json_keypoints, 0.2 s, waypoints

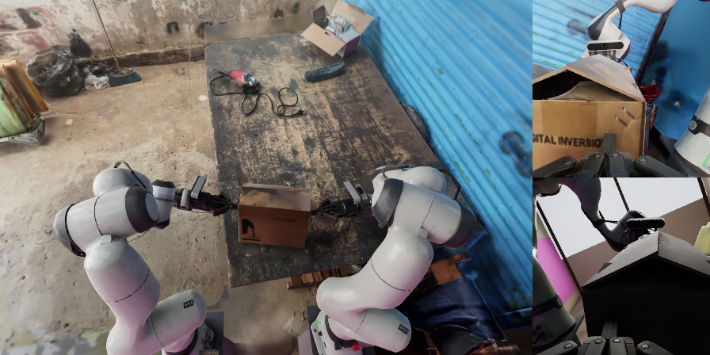R 384 -223 209, -6 100 -4, 92 4 -39, 0. L 431 81 204, -20 -98 -6, -91 17 37, 0. Camera -99 -1 1202, 55 -4 -83, -6 -100 1
{"right": {"points": [391.2, -342.7, 214.2, 374.6, -223.5, 212.8, 393.0, -222.7, 205.1]}, "left": {"points": [455.0, 198.2, 211.1, 421.5, 82.6, 208.0, 439.7, 79.2, 200.6]}}

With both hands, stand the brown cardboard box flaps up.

{"right": {"points": [349.7, -295.9, 206.8, 326.0, -177.9, 201.8, 345.6, -175.9, 196.4]}, "left": {"points": [401.3, 166.8, 205.1, 362.0, 53.1, 200.0, 380.8, 48.5, 195.0]}}
